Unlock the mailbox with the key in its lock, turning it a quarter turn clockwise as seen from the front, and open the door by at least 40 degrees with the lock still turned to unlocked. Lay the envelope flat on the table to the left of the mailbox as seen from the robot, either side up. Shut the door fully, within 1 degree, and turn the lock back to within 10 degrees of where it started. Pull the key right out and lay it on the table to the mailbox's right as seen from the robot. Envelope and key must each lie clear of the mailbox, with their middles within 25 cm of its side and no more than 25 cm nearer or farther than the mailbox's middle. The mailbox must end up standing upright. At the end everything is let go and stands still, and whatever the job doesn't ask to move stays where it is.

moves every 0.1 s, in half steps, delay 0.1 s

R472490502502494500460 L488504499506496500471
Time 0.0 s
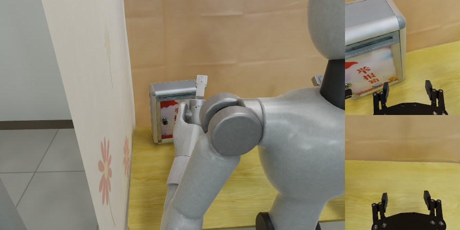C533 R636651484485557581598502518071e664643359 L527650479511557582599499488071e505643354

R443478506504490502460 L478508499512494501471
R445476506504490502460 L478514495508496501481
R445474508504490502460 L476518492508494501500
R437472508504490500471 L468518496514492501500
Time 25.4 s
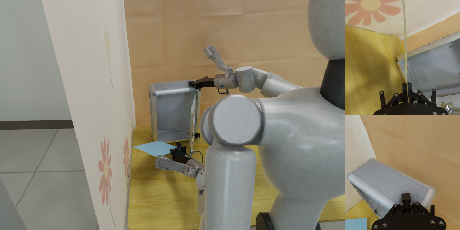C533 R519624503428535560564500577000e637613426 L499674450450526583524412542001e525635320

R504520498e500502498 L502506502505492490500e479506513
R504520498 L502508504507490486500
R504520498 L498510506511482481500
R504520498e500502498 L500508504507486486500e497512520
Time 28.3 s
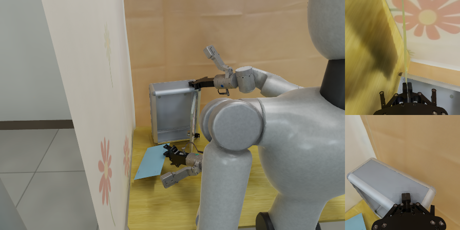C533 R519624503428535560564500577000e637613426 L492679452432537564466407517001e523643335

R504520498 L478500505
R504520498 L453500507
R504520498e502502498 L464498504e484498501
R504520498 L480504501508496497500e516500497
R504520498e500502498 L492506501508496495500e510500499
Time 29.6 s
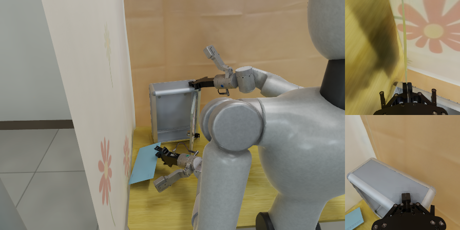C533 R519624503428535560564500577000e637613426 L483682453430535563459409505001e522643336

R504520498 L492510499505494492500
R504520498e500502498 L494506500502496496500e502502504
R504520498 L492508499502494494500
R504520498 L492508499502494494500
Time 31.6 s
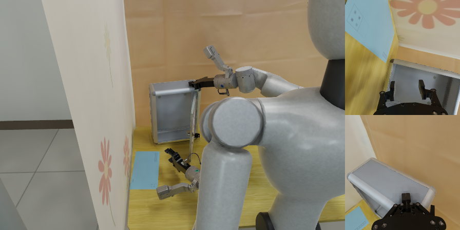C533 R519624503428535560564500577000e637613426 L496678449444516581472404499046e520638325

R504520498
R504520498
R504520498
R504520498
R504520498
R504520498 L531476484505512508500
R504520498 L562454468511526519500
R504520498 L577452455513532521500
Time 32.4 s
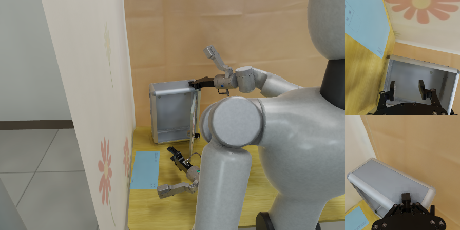C533 R519624503428535560564500577000e637613426 L500674448448510585476403497046e518636322

R504520498 L575452455513530521500
R504520498 L544472473489518549500
R504520498 L515494491469506576500
R504520498 L500498502464500592500e463502522
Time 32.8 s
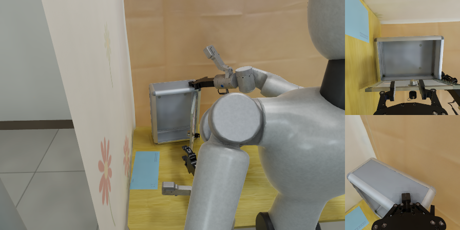C533 R519624503428535560564500577000e637613426 L511667441462500593506400502046e511630316

R504520498 L502496504462500598500e483504513
R504520498 L496504498457498607500
R504520498 L494500496454496619500
R504520498 L490500495451496631500e576498467
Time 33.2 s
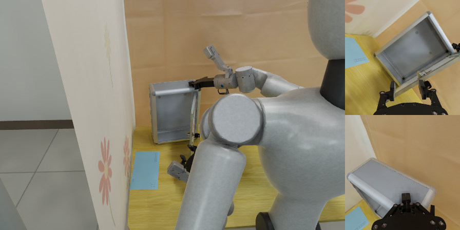C533 R519624503428535560564500577000e637613426 L513666442465500594558421521046e508630318

R504520498 L483504491461492604500e570498470
R504520498 L477506486456490617500e568496472
R504520498 L481506489452490623500e551494479
R504520498 L485506491452492627500e531494486
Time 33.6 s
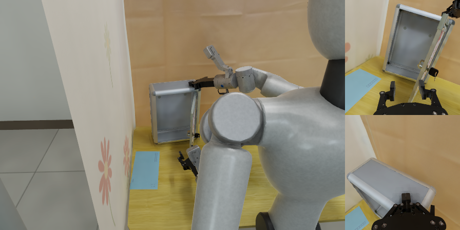C533 R519624503428535560564500577000e637613426 L513666442465499594592478534046e516630314

R504520498 L486498493452494625500
R504520498 L492496495454496617500
R504520498 L496496498462498598500
R504520498 L500500500466500586500
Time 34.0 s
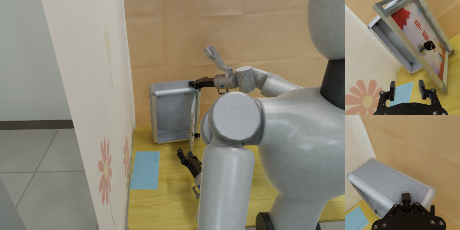C533 R519624503428535560564500577000e637613426 L511667441463500593564572526046e520629313

R504520498 L519492509476498561500
R504520498 L541486519483496539500
R504520498 L554480530486496531500e508524529
R504520498 L552484531486496529500e502526534
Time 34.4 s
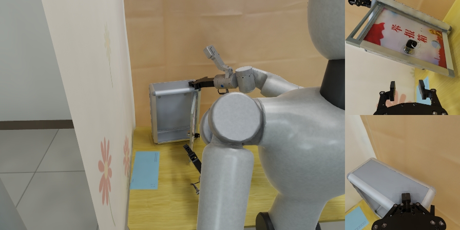C533 R519624503428535560564500577000e637613426 L516665443461500592534593515046e519630314

R504520498 L536486524493500518500
R504520498 L529492522493500516500
R504520498 L527494522491498519500
R504520498 L527496524493498516500
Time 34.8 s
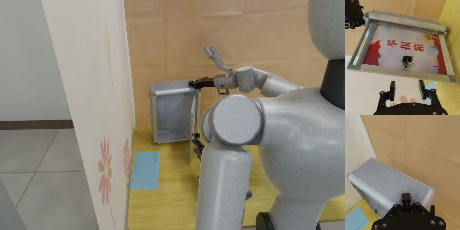C533 R519624503428535560564500577000e637613426 L523662447459500591518598508046e520634319

R504520498 L523500520495500512500
R504520498 L517502517493500512500
R504520498 L513504515493498514500
R504520498 L511502515495498514500
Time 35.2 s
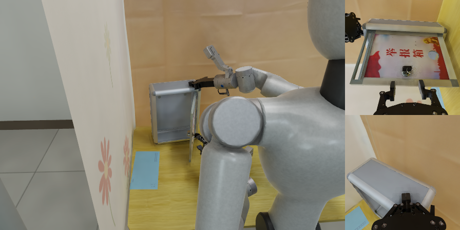C533 R519624503428535560564500577000e637613426 L526662451458500591508600504046e520637324

R504520498 L511504513493500512500
R504520498 L513504513493500512500
R504520498 L509504511495500510500
R504520498 L505504508
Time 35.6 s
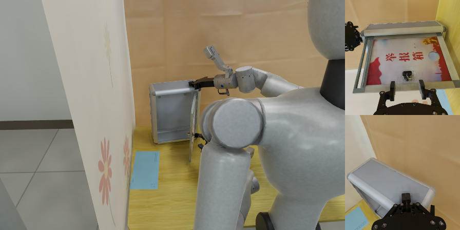C533 R519624503428535560564500577000e637613426 L528661453457500590500600500046e520639327

R504520498 L504504504e510500499
R504520498 L502504500e510500497
R504520498 L502508498
R504520498 L502506500
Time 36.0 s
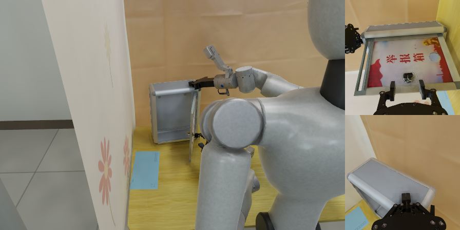C533 R519624503428535560564500577000e637613426 L528661454457499590498600500046e521640328

R504520498 L502506500
R504520498 L502504500
R504520498
R504520498
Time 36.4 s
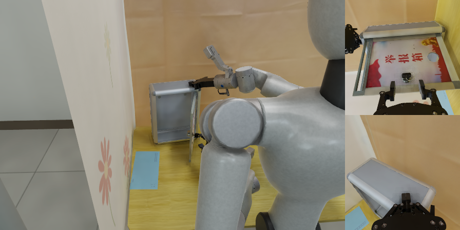C533 R519624503428535560564500577000e637613426 L528662454457500590498600499046e521640328

R504520498
R504520498 L490500523500500500490
R504520498 L479500545500500500490
R504520498 L475496550502500500487
R504520498 L477498543500500500493
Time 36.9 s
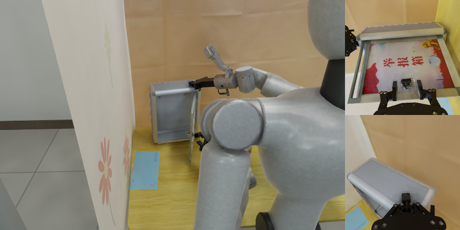C533 R519624503428535560564500577000e637613426 L526662459457500590499600499036e521641331

R504520498 L486498525500500500483
R504520498 L493496510502500502486e506502504
R504520498 L498500500500500502491e508500497
R504520498
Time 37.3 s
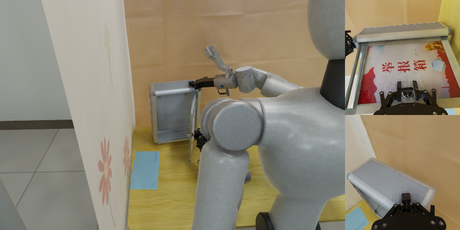C533 R519624503428535560564500577000e637613426 L524662463457500590498600499021e520642335

R504520498
R504520498
R504520498 L488500499500500498507
R504520498 L476500500500502498500
R504520498 L462502502500506500500
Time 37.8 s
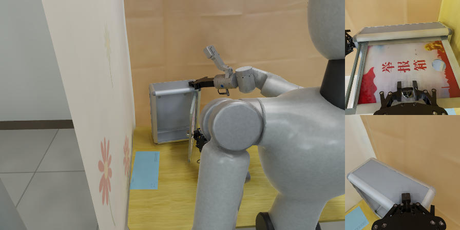C533 R519624503428535560564500577000e637613426 L523662464458500591499600499021e520642334

R504520498 L454502503500508502500
R504520498 L445502510500508502500
R504520498 L439502514500508502500
R504520498 L438502524500510502500
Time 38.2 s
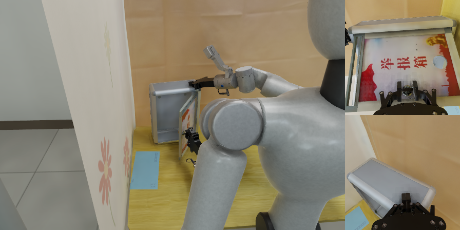C533 R519624503428535560564500577000e637613426 L513662465463500593499600500021e512640333

R504520498 L438502530498510502500
R504520498 L437502538498510502500
R504520498 L441500544500510502500
R504520498 L449502547500510502500
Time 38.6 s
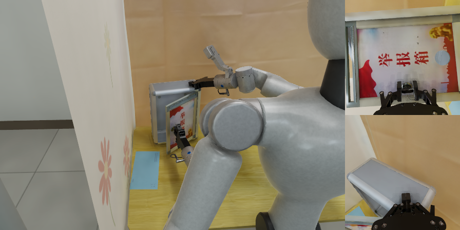C533 R519624503428535560564500577000e637613426 L502662472471500596499600500021e503638336

R504520498 L457502543500508502500
R504520498 L470502532
R504520498 L476502527498504502500
R504520498 L480502525e478496523
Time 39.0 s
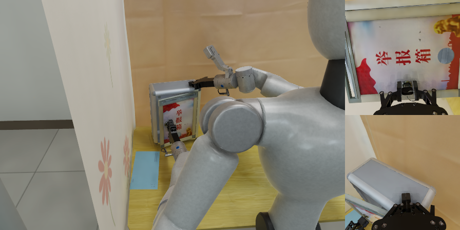C533 R519624503428535560564500577000e637613426 L495662479476500597499600500021e498638341

R504520498 L482502523500502502500
R504520498 L485502519500502502500
R504520498 L489502513
R504520498 L491502511
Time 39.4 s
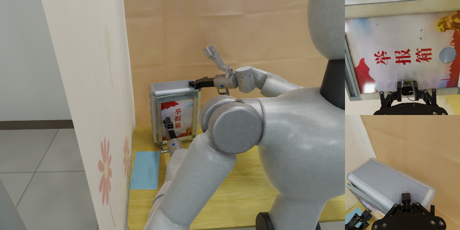C533 R519624503428535560564500577000e637613426 L493662483478500598498600500021e496637345

R504520498 L491502513500502500500
R504520498 L489502515
R504520498 L489502513
R504520498 L491502509
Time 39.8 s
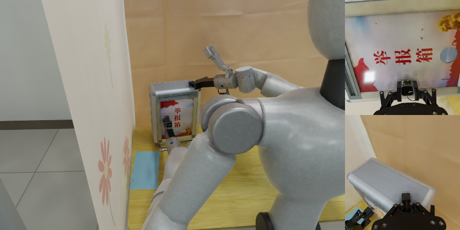C533 R519624503428535560564500577000e637613426 L492662486480500598499600500021e495638346

R504520498 L494502506
R504520498 L496502504
R504520498 L496502502
R504520498 L496502502
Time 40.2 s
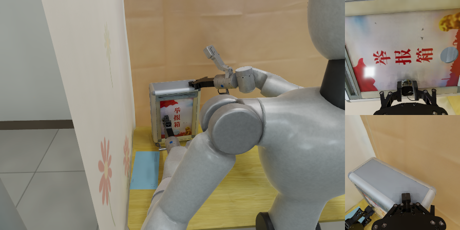C533 R519624503428535560564500577000e637613426 L491662487479500598499600500021e495638347

R504520498
R504520498
R504520498
R504520498
R504520498 L498500500506502464500
R504520498 L498500500515502429500
R504520498 L500500496517498419500
R504520498 L500500496517498419500
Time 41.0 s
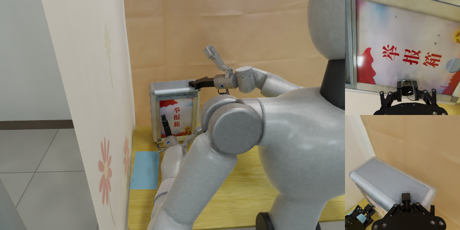C533 R519624503428535560564500577000e637613426 L491662487481500598532595506021e499639347

R504520498 L500500496517500417500
R504520498 L498500496517500417500
R504520498 L498500496517500419500
R504520498 L498502496517498419500
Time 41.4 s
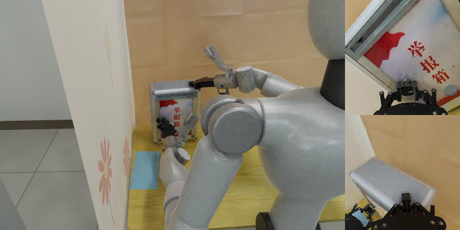C533 R519624503428535560564500577000e637613426 L491661487481499598580557516021e507643346

R504520498 L498502496515498417500
R504520498 L498502498515500417500e530508500
R504520498 L500502498509500452500e512502499
R504520498 L502502498503498490500
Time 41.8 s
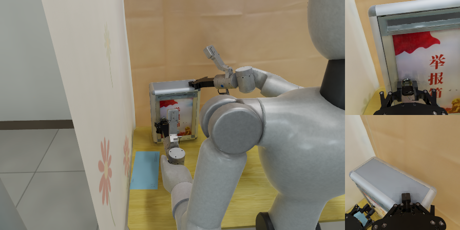C533 R519624503428535560564500577000e637613426 L490661487480500598598503520021e514645346

R504520498 L502502498500498506500
R504520498 L502502498497500512500
R504520498 L502502498497500508500
R504520498
